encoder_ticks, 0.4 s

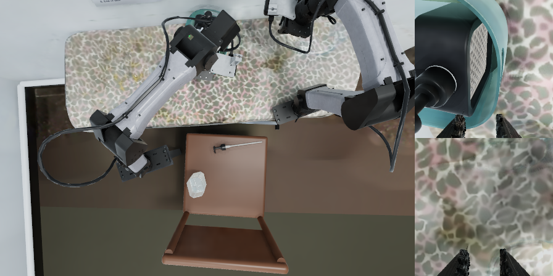R joints -4 73 69 -76 -15 -64, 236 -280 187, 17 25 -95, 87 -48 3, 21. L joints -61 112 106 -75 -13 58, 230 -26 172, 26 -2 -96, -84 48 -24, 20. Camera -6 0 849, 2 6 -100, -34 -94 -6
2008,2882,2828,1188,1875,1316,21,1352,3324,3253,1193,1903,2712,20

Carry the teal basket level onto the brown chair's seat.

2008,2882,2828,1188,1875,1316,20,1360,3342,3240,1199,1905,2715,20
